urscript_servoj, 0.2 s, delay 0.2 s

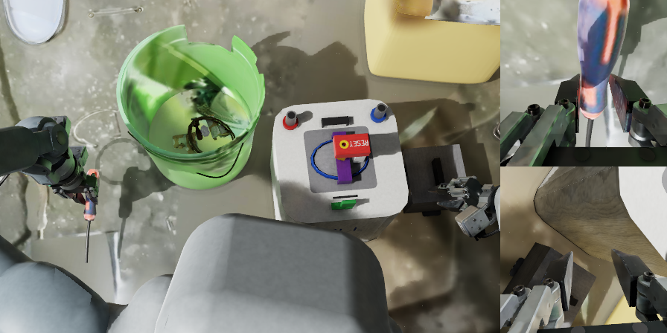R joints 22 14 -95 93 -29 36 -10, 398 -303 246, 20 55 -81, 47 68 57, 36. L joints -13 -25 103 -81 -127 34 -13, 308 425 95, -10 -11 -99, 18 -98 9, 25. Camera -5 9 1450, 32 5 -95, 16 -99 0
servoj([0.3920, 0.2454, -1.6538, 1.6171, -0.5080, 0.6263, -0.1695]) # right
rq_move(164) # right
servoj([-0.2244, -0.4436, 1.7954, -1.4159, -2.2238, 0.5987, -0.2339]) # left
rq_move(192) # left

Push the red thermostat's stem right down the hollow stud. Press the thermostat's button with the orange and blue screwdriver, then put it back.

servoj([0.4136, 0.3206, -1.6474, 1.5771, -0.5926, 0.6478, -0.2115]) # right
rq_move(167) # right
servoj([-0.1921, -0.5415, 1.8665, -1.2177, -2.3124, 0.6425, -0.1748]) # left
rq_move(255) # left
